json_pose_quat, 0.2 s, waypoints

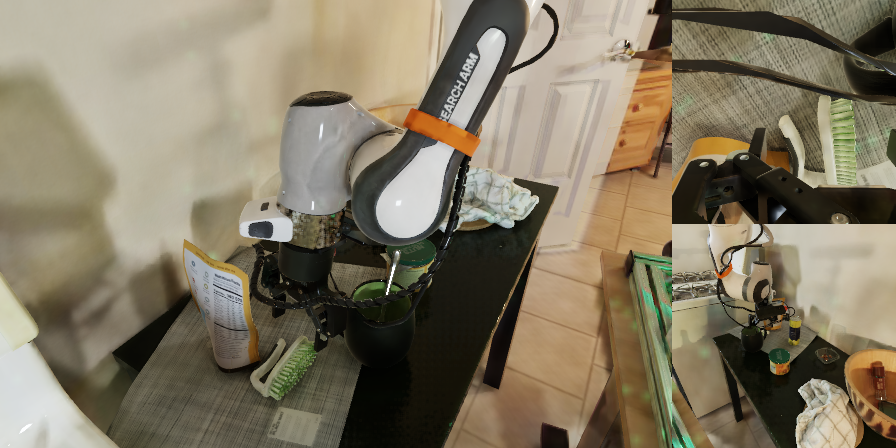R 562 194 54, 11 15 -98, -94 33 -5, 88. Camera 302 575 540, 37 -75 -55, -91 -41 -5
{"arm": {"position": [0.562, 0.194, 0.054], "rotation": [0.089, -0.577, 0.812, 0.030], "gripper": 0.088}}

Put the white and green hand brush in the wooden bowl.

{"arm": {"position": [0.565, 0.203, 0.032], "rotation": [0.091, -0.577, 0.811, 0.034]}}
